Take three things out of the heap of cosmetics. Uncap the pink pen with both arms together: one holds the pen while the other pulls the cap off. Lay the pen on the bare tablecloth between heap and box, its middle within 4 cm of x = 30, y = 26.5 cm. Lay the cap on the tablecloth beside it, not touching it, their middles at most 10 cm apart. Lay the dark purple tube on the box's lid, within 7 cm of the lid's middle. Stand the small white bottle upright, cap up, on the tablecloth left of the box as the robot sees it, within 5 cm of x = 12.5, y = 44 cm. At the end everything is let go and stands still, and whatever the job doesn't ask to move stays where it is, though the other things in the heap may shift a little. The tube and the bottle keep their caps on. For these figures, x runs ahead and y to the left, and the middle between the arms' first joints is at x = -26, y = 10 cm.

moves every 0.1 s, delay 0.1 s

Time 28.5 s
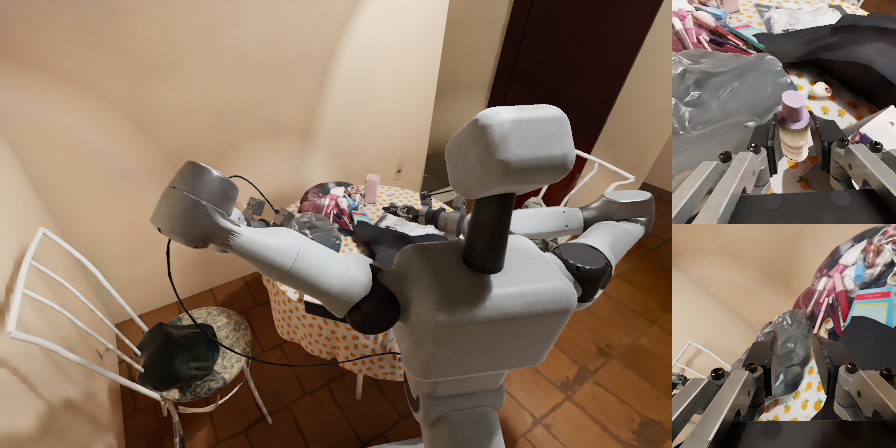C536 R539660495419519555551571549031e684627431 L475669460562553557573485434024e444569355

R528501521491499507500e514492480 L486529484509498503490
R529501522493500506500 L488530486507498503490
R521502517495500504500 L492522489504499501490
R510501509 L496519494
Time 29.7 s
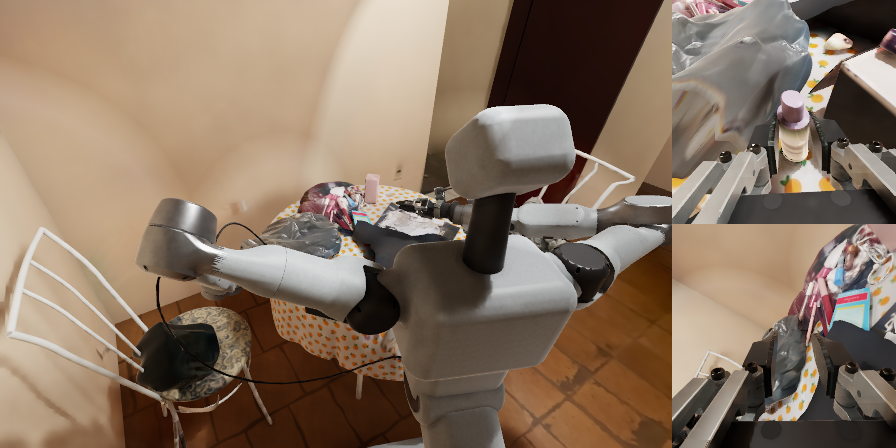C536 R550661504416518551542581541031e689625423 L467690453558548566576498435024e436582351

L500505501
L500505501
L500505500
L500504499
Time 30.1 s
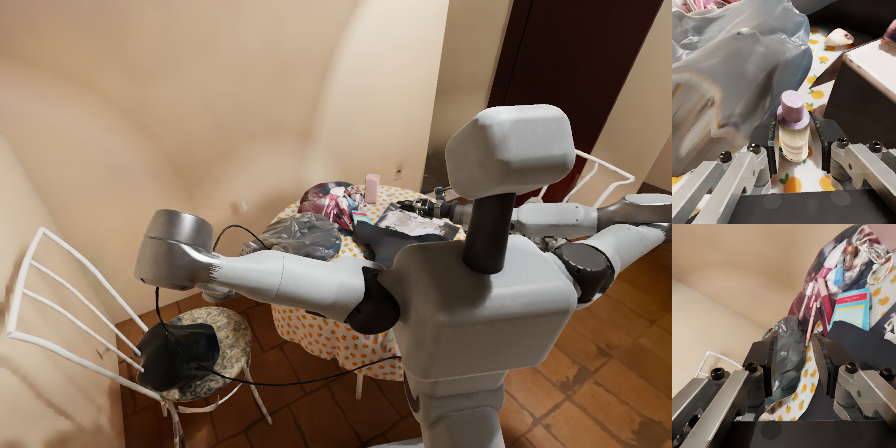C536 R550661504416518551542581541031e689624423 L468691453558548566576498435024e434585349

L500503499
L500502499
L501502499
L501502499
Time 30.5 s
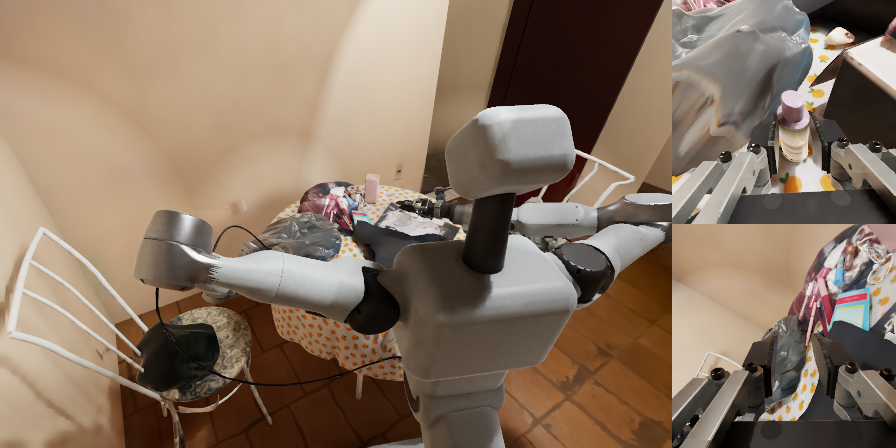C536 R550661504416518551542581541031e689624423 L467692453558548566576498435024e434586349

hold
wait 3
L500500500500500500517
L500500500500500500517
L500500500500500500514
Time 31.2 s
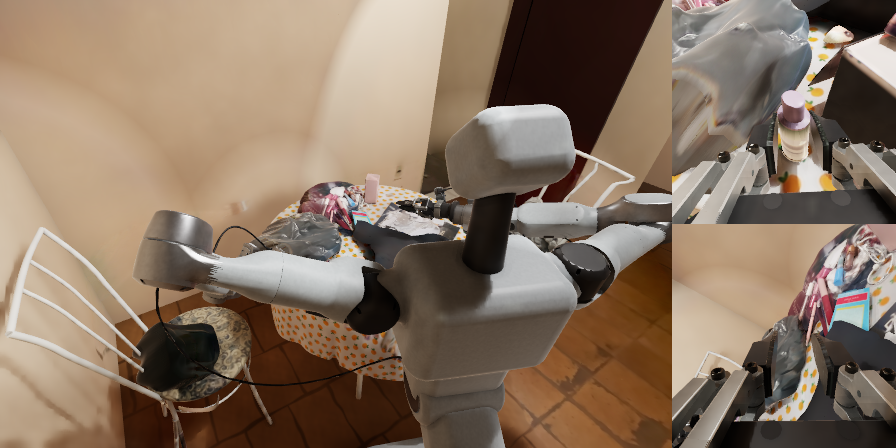C536 R550661504416518551542581541031e689624423 L468692453558548566576498435030e434586349

hold
hold
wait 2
L498483498
L497466497
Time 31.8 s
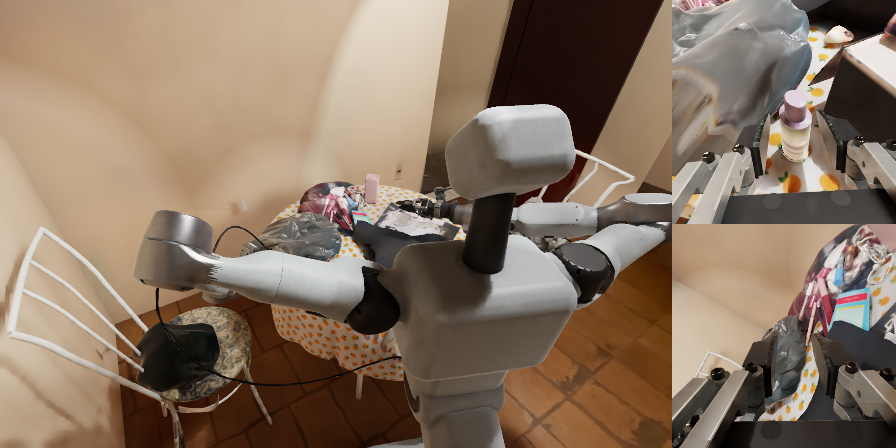C536 R550661504416518551542581541031e689624423 L468691453558548566576497435039e435584349

L499456506500496502500
L504458512500494504500
L516460526500490507500
L523463538499485510500
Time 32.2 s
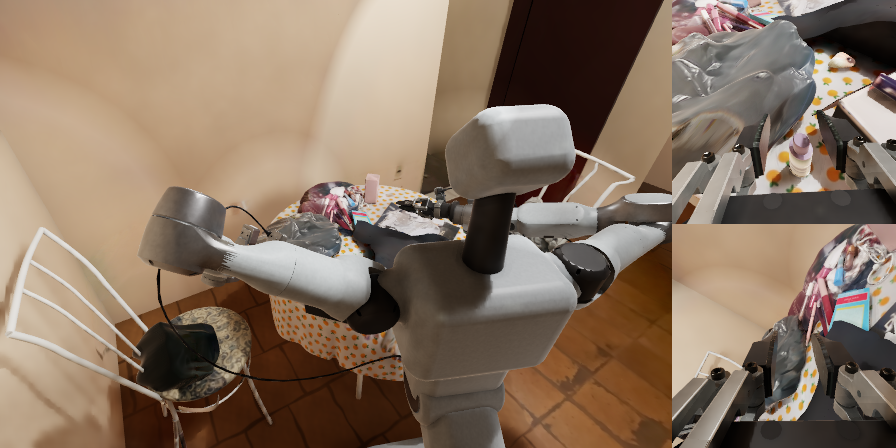C536 R550661504416518551542581541031e689624423 L467677456550551569581500441039e443573346

L530472535498488509482
L530482529499491507482e514481513
L522490522499494505487e509487515
L522496521498493505500
